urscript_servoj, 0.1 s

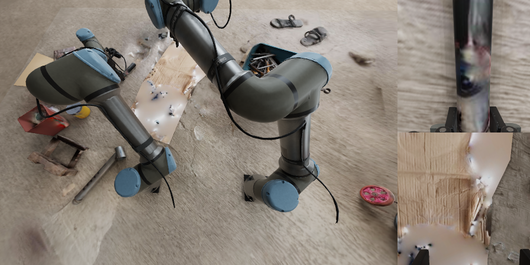R joints -49 -134 -39 -93 95 56, 680 130 278, 2 9 -100, -26 -96 -9, 88. L joints -53 -139 -67 -65 91 63, 697 664 19, -1 -1 -100, -45 -89 1, 35. Camera 70 -1 764, 30 5 -95, 8 -100 -3
servoj([-0.8517, -2.3365, -0.6766, -1.6266, 1.6514, 0.9815]) # right
rq_move(0) # right
servoj([-0.9334, -2.4213, -1.1682, -1.1275, 1.5968, 1.0957]) # left
rq_move(154) # left

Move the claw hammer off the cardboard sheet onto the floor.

servoj([-0.8493, -2.3262, -0.7255, -1.5876, 1.6520, 0.9839]) # right
rq_move(37) # left
